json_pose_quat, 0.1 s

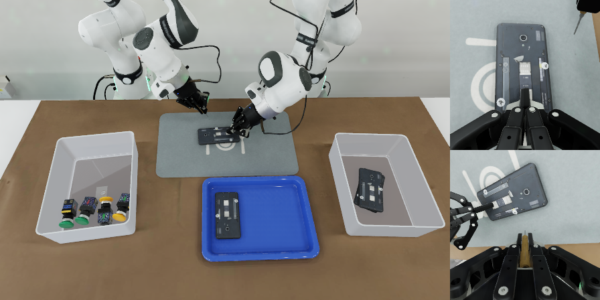R 305 -75 82, -6 44 -90, -32 -86 -40, 11. L 360 24 25, -7 -62 -79, -99 -3 11, 0. Camera 1037 -33 853, -58 3 -81, 3 100 2
{"right": {"position": [0.305, -0.075, 0.082], "rotation": [0.218, -0.961, 0.154, 0.067], "gripper": 0.011}, "left": {"position": [0.360, 0.024, 0.025], "rotation": [0.262, 0.692, -0.644, 0.196], "gripper": 0.000}}

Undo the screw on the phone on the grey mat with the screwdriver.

{"right": {"position": [0.309, -0.072, 0.075], "rotation": [0.159, -0.951, 0.250, 0.088], "gripper": 0.000}}
